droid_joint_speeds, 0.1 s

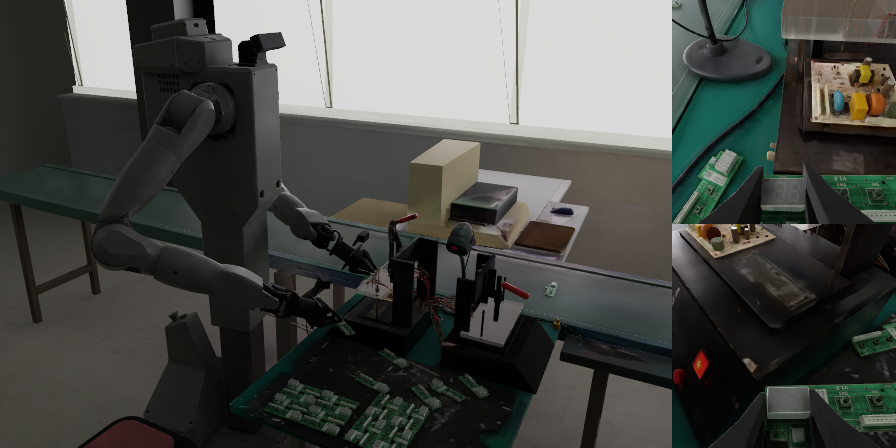R joints 18 -48 20 103 -28 -3 15, 445 -234 89, 67 58 -46, 66 -75 2, 26. L joints -11 22 -36 -108 26 18 -37, 474 56 114, 89 -8 -45, -10 -99 -1, 24. Camera 947 -1665 931, -31 89 -34, 94 33 0

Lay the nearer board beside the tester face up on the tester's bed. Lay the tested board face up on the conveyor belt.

[0.20, 0.29, -0.03, 0.31, 0.03, -0.24, -0.68, 0.85, -0.17, 0.31, 0.33, -0.10, 0.20, -0.12, 0.16, 0.85]
